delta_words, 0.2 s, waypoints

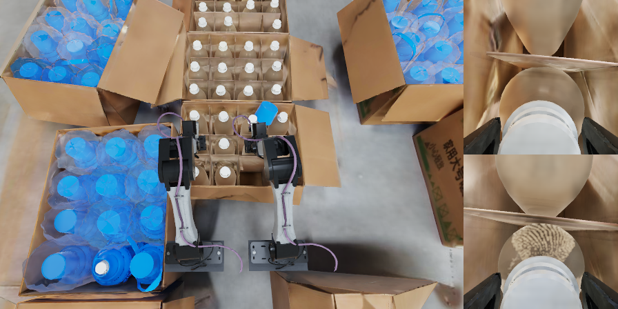R 124 1059 424, -4 90 43, 99 0 11, 59. L -163 1042 421, -4 90 43, 100 0 8, 59. Camera 1388, 1 94 33, 100 -1 0

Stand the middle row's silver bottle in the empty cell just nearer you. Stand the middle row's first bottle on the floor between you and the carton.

R up 44 away 1 tipaway 1 close 41 L up 82 away 5 tipaway 2 close 40
